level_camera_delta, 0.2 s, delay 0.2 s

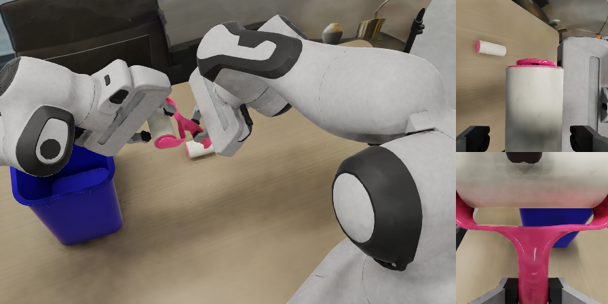R -63 815 619, -62 75 -20, -31 0 95, 22. L -134 760 591, 71 67 21, 64 -74 21, 67. Camera 1098, 0 82 57, 100 0 0

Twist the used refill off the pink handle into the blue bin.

R500501499499500500478 L502506505501498502433
